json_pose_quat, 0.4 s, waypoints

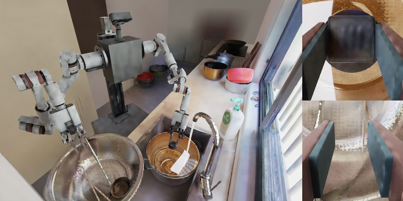R 475 -536 195, 24 1 -97, 0 -100 -1, 25. L 642 -99 20, 11 -39 -91, -96 -27 0, 33. Camera 979 -579 713, -61 55 -56, 67 74 0
{"right": {"position": [0.475, -0.536, 0.195], "rotation": [0.004, -0.992, 0.001, -0.123], "gripper": 0.025}, "left": {"position": [0.642, -0.099, 0.020], "rotation": [0.126, 0.778, -0.592, 0.168], "gripper": 0.033}}

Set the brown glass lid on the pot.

{"right": {"position": [0.476, -0.536, 0.195]}, "left": {"position": [0.641, -0.099, 0.003], "rotation": [0.126, 0.777, -0.594, 0.168], "gripper": 0.000}}
